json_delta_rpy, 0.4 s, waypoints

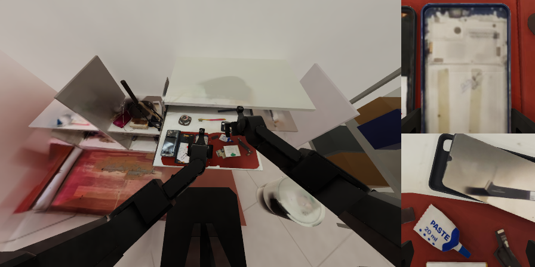R 524 -163 75, 33 8 -94, 10 -99 -5, 98. L 444 22 19, 42 -3 -91, -10 -99 -1, 76. Base. Camera 217 23 593, 50 0 -87, 0 -100 0

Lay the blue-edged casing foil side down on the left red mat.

{"right": {"position": {"x": -0.2, "y": 0.1, "z": -0.6}, "rotation": {"roll": 0.2, "pitch": -0.1, "yaw": -0.3}, "grip": 1.00}, "left": {"position": {"x": -0.2, "y": -2.8, "z": -0.2}, "rotation": {"roll": -0.2, "pitch": 0.1, "yaw": 0.1}, "grip": 0.36}, "base": {"forward": -0.2, "left": -0.2, "turn_left": 0.0}}
